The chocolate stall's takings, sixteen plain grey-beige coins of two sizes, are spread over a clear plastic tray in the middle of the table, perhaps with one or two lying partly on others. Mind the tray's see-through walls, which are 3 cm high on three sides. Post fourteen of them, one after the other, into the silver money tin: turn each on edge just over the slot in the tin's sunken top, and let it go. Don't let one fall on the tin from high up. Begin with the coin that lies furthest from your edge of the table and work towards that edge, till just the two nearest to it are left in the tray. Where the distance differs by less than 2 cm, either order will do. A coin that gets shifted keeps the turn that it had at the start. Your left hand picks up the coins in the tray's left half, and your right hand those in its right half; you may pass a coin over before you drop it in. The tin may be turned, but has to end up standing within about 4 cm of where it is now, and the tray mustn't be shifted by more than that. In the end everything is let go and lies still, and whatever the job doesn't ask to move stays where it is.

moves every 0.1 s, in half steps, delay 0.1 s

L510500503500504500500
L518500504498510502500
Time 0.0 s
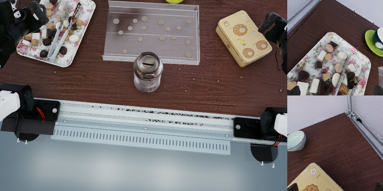C573 R611668365520546587591524466095 L409671373503557582589461524095

L547502512497524506500
L574500517497538512500
L613494528498560520500
L638478539504574524500
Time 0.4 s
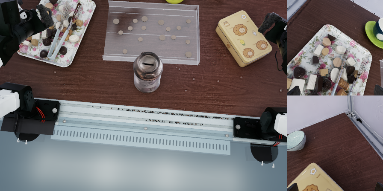C573 R611668365520546587591524466095 L417676373510564576593467516095

L659466551510584525500
L672466554512590525500
L676470552514590523500
L675474550516588521500
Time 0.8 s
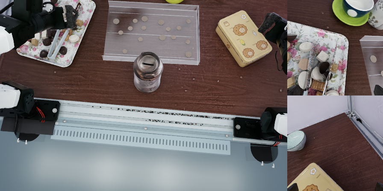C573 R611668365520546587591524466095 L439677379530570565595479478095

L669476545518582518500
L664478541518578516500
L656480538517572512500
L648484534517568510500
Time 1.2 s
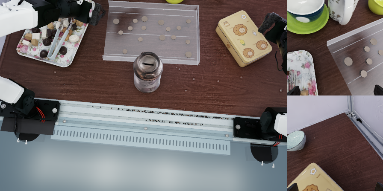C573 R611668365520546587591524466095 L463678386545572553583489445095

L637492527515560509500
L628498520511556507500
L618504515509548505500
L610506512507544505500
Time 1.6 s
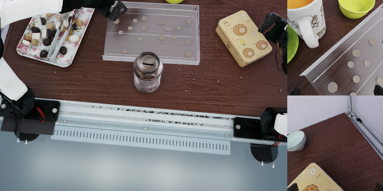C573 R611668365520546587591524466095 L481680392553572544567496426095

L597510509506536503500
L591512506504532502500
L579514505504526500500
L573516503502520500500
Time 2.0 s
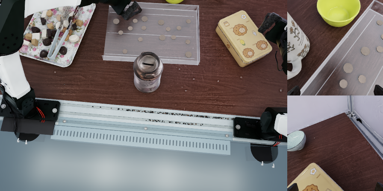C573 R611668365520546587591524466095 L494684395557573538557498418095

L560516502502516498500
L554516501502514496500
L542516498504512496500
L538510500503512494500
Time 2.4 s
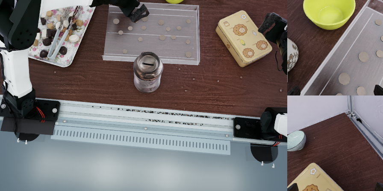C573 R611668365520546587591524466095 L499690395556575534554498416095

L534500503505510493500
L532492503507510491500
L530484503507510491500
L530480501507510491500
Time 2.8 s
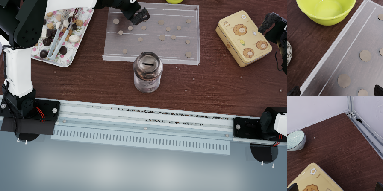C573 R611668365520546587591524466095 L500693395556575534553498415095

L528480499507510493500
L526482500505510493500
L526482500505510493500
L526482500505508493500
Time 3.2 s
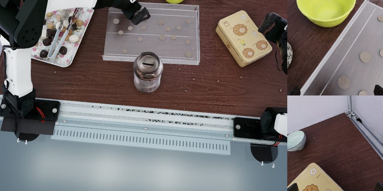C573 R611668365520546587591524466095 L500692395557575534553498415095

L524482500505508493500
L518488498503506494500
L510494499
hold
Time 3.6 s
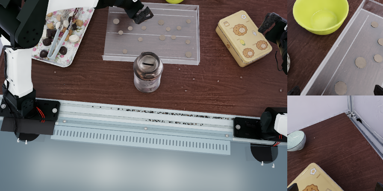C573 R611668365520546587591524466095 L503690395561572533549499413095

hold
L496502502
L496500502
L496500502
L496500502
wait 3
L498508500500498502460
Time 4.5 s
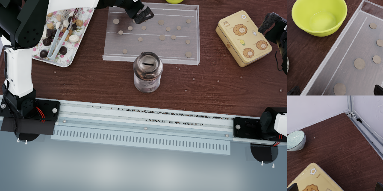C573 R611668365520546587591524466095 L504690395561572533549498413095

L498516498500498502460
L497530494500498502460
L495542494500498502479
L493544493498498502484
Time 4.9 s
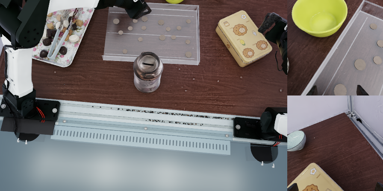C573 R611668365520546587591524466095 L504691396562571534549499413040

L493548489498498504495
L493544489
L493538489
L495538488
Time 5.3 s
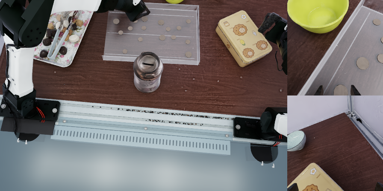C573 R611668365520546587591524466095 L504695395561571533549499413035

L495536486
L495536486
L493536487
L495534486
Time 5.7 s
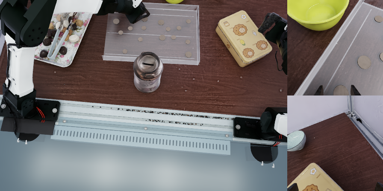C573 R611668365520546587591524466095 L504698395562571534549499413035

L493530487
L493526487
L493522487
L495520488
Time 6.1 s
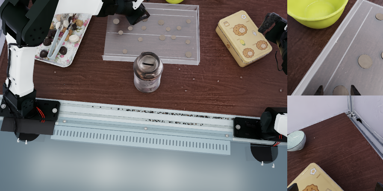C573 R611668365520546587591524466095 L504699395562571534549499413035

L493520489496498504500
L493518489
L495514492
L496508498
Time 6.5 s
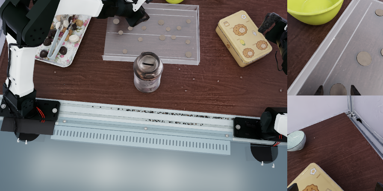C573 R611668365520546587591524466095 L503701393561572533549499413035

hold
hold
hold
hold
L500504500
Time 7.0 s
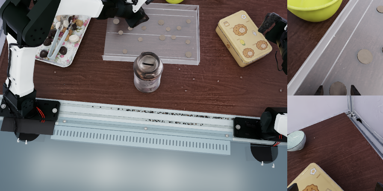C573 R611668365520546587591524466095 L503702393560573533549499413035

L500510500
L500516500
L500520498
L500518498
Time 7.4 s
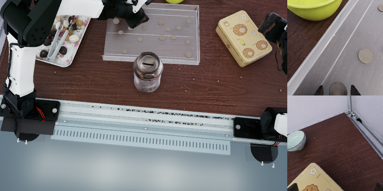C573 R611668365520546587591524466095 L503704393560573533549499413035

L500508500
L500502500
hold
hold
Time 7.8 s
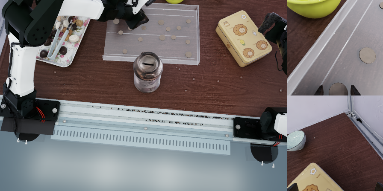C573 R611668365520546587591524466095 L503704393560572533549499413035

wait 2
L500506498
L500510498
L500508498
L500506498
L498506496
L498506496
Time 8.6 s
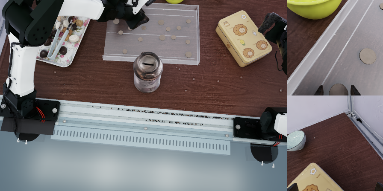C573 R611668365520546587591524466095 L503704394561572534549499413035

L498506496
L498506496
L498506496
L498506496
L498506496
L498506496
L498506496
L498506496
L498506496
L498506496
L498506496
L498506496
L498506496
L498506496
L498506496
L498506498
L498504498
L498504498
L498504498
L498504498
L498504498
L498504498
L498504498
L498504498500500502495
L498506498500500502495
R498500504496502502500 L500504496498500502492
R495502509494504505500 L500504496498500500492
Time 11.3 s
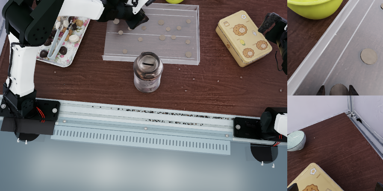C573 R611668365520546586591524466095 L503704394560572535550500413030

R484504518483510512500 L499492494498500500492
R472496527477518516500 L499480492498502500492
R452486543469526517500 L492454479501504506492
R442488544465534517500 L485426467505508510495
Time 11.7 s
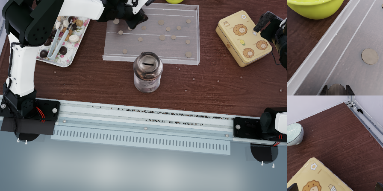C573 R606671368519557580589524461095 L503704394560572535550500413024

R427504539461540510500 L470390438515518529495
R423512531460542502500 L459356423530530541506
R420516526465542491500 L458324418547546556500
R424514521472538484500 L458310416558560565500
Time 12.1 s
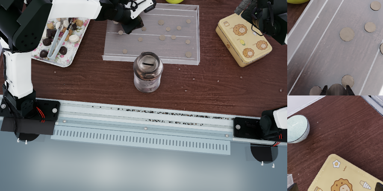C573 R589672378524572565583519448095 L497696380547584528538509408024

R427512517482534480500 L460322417563572574500
R429508515488530477500 L461336421564582580500
R431504516494524476500 L459356423562588583500
R433502518498520476500 L457366428560590585500
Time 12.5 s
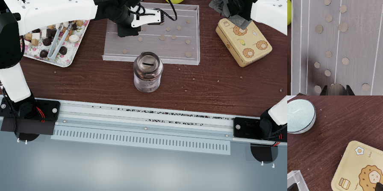C573 R573676383535576555579508439095 L495677363526591532490536407024

R439502516500516478500 L464372435560590581500
R441502516502512480500 L473374442557590575500
R445504513502508482500 L484386453555586569500
R447504513504504484500 L488398459550582566500
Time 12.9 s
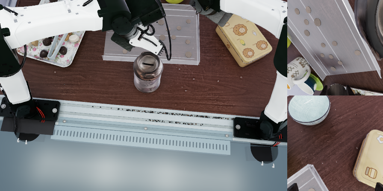C573 R560680387541575553578502437095 L493664349508590543436538433024

R451508513505502486500 L499414466548576562500
R455510512505500487500 L505426467546572560500
R463512511505498487500 L513432471543566554500
R469512511505498489500 L518432472541562548500
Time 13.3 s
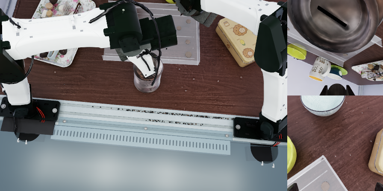C573 R551685389541574553579501438095 L495658339500583556407521470024

R481512508505500489500 L526438474538556539500
R487510507505500491500 L530442475535552533500
R493502507507502493500 L538454474530542521500
R497496508508502495500 L544462474525532512500
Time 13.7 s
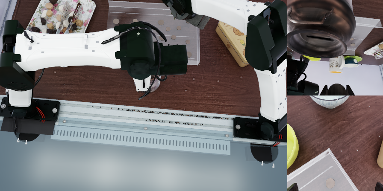C573 R548689389542574553580498440095 L499656332500576565400501498024

R499490506508502495500 L540474480518522502500
R501490506507502493500 L535482487516516495500
R502490504507502493500 L524484496511510491500
R502490504505502493500 L520484502511508487500
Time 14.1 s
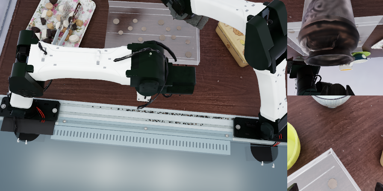C573 R548689389541574554580500440095 L503658327501574567400495507024

R502490502505502491500 L519488506511506487500
R504490502505502491500 L519488508511504485500
R504492502505502491500 L521480510510504483500
R502492500503502494500 L521476512508502481500
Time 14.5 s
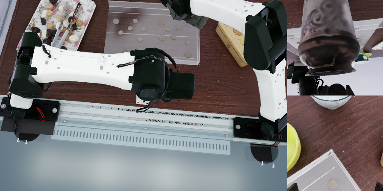C573 R548689390543572555579499439095 L503663326500574568401492509024

R502492500 L519472512508502481500
R502494500 L519470512508502481500
L517468512508502481500
L517464512508502481500
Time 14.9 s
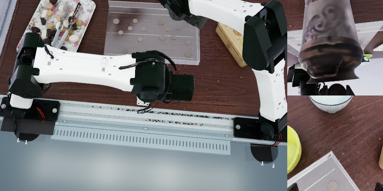C573 R548688390545570555579498439095 L503665326501574568401493509024

L515460513508502483500
L515456511508502483500
L515454513508502483500
L513456511508502483500
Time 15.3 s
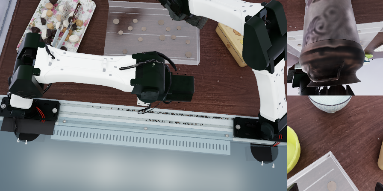C573 R548688390545570555579498439095 L504665326502573569401494509024

L511460509507502485500
L507466505503500488500
L504478504501500492500
L502492502
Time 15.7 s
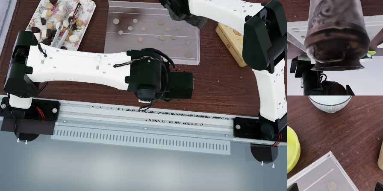C573 R548688390545570555579498439095 L505660327507570571400500510024

hold
L500504500
L500504500
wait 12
R498508500500500502495 L500504498
R496516502500500502495 L500506498
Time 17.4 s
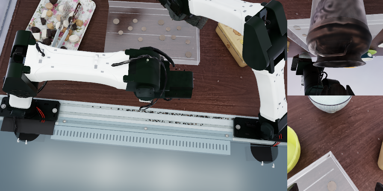C573 R548688390545570555579498439094 L505659327507570571401500510024

R494534503500500502492 L498510498
R494548501498500500492 L498514500
R496550496496500498492 L498514500
R499552494496500498492 L494518501
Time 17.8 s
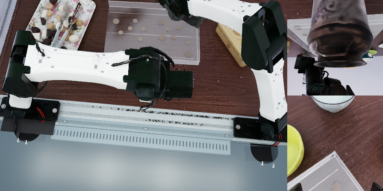C573 R547691391543570556579500439083 L506659327508570571401502510024

R499548492496500498492 L492520499
R499544492496500498492 L490522499
R499542492496500498492 L492516499
R501538490496500498492 L492514499
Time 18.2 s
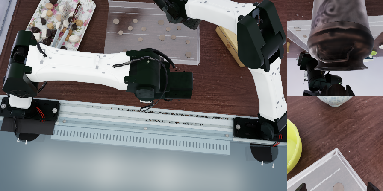C573 R546695392543571556579500439072 L506661327508570571401501510024

R501536488496500498492 L492514499
R501536488498500498492 L490516499
R501538488496500496492 L490516499
R503534488496500496492 L490512499
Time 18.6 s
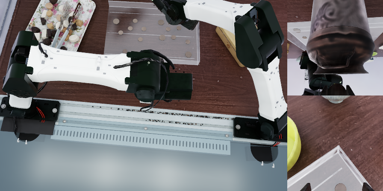C573 R545697392543571556579501439061 L506663327507570571401500510024

R503528488496500496492 L492510499
R503520488498500498492 L490508499
R505516487498500498492 L490506499
R505516487498500496492 L490504499
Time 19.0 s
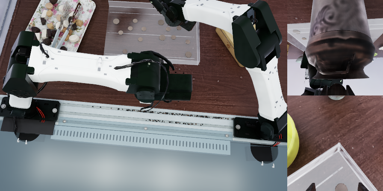C573 R545699392543571556579501439050 L506664327507570571401500510024

R505514487496500496492 L490502499
R503510490498500498492 L490502499
R503508492498500498492 L492500499
R506508495498500498492 L496498500
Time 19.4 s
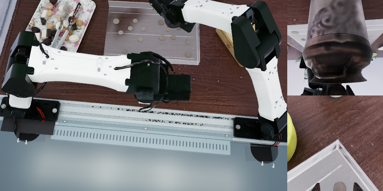C573 R546701390543571555579499439038 L505664327507571571401499510024

R502500500500500500492
R500498502500500500493
hold
hold
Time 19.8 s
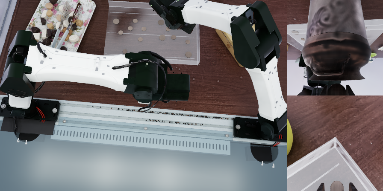C573 R546701390544571555579499439029 L504664327507571570401500510024

hold
hold
R500506502 L500502500500500500514
R500512502 L500502500500500500511
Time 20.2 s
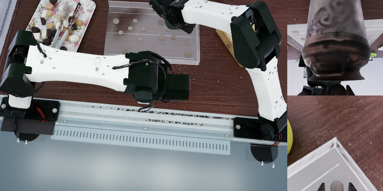C573 R546701390544571555579499439029 L504664327507571570401500510026

R500518500 L500502500500500500508
R500522500
R500526498
R502518498
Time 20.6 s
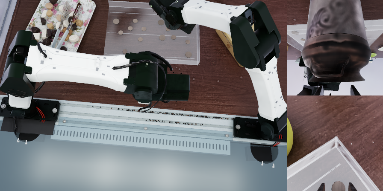C573 R546702390543571555579499439029 L504664327507571570401500510035

R502512498
R502506498
R502506498
R502506498
R502506498
R502506498
R502504498
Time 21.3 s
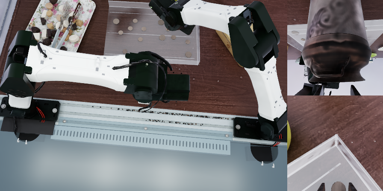C573 R546703390543571555579499439029 L504664327507571570401500510035

R500504498
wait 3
R500506500
R500510502
R500506502
